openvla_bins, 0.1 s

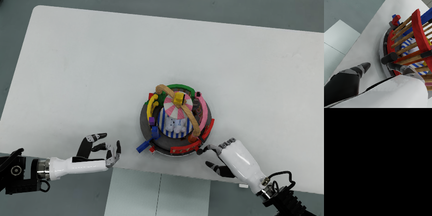R 132 149 732, -79 8 60, -25 -95 -20, 31, tips -25 134 201, -32 181 214, -39 127 163, -60 130 156, -82 134 150. L -144 87 685, 39 -61 69, 86 51 -3, 33, tips 28 113 189, 30 182 200, 37 127 148, 58 132 142, 80 136 135. Camera 773, -1 -29 -96

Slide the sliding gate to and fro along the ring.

126 129 128 130 127 128 99 128 128 128 128 128 128 128 128 128 128 128 128 128 128 128 128 128 128 128 128 128 105 128 128 128 128 128 128 128 128 128 128 128 128 128 128 128
